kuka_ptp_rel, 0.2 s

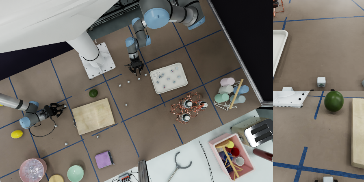R joints 33 -97 75 21 127 -6, 258 -438 22, -9 70 -71, 99 13 0, 30. L joints 6 -85 -114 -119 -40 -85, 273 287 49, 70 -11 -71, -15 -99 0, 30. Camera 521 155 1396, -8 4 -100, 42 91 0

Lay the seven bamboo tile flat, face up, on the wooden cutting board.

R: PTP_REL {A1 0.24, A2 0.05, A3 -0.03, A4 -0.01, A5 0.41, A6 0.14}
R: GRIP(0.0)
L: GRIP(30.4)
